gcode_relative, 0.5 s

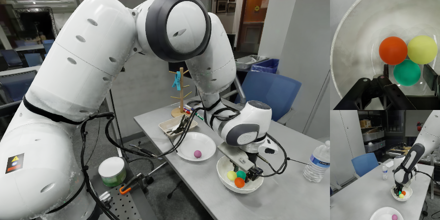R 586 -89 33, 0 0 -100, 9 100 0, 55. Camera 92 -327 641, 44 75 -50, 85 -53 -6

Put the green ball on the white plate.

G91 G1 X0.4 Y-0.3 Z0.5 A0.0 B0.0 C0.3 S20.4
